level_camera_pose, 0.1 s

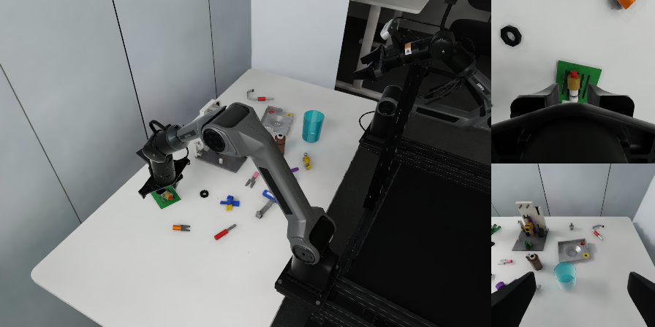R 353 556 1019, -76 52 39, 46 0 89, 100. L -226 789 730, -9 96 26, -70 13 -70, 35. Camera 851, 0 69 73, 100 0 0
R588639505424552539546500589100 L443697432491596526430513430035

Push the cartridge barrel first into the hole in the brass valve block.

L443697434491596527429513430034
